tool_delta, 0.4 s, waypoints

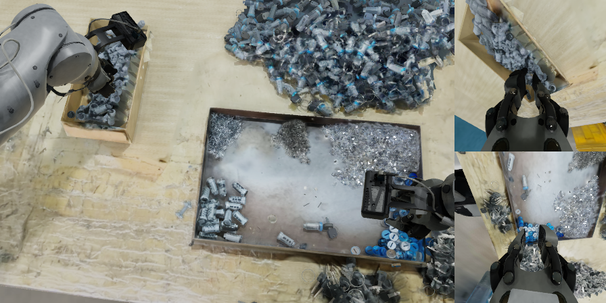R 284 758 173, -33 94 7, 21 0 98, 26. L -239 788 445, 7 95 29, 63 19 -75, 8. Camera 890, 0 94 35, 100 0 0

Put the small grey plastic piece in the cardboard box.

R500500500500500500502 L497502508500500500511
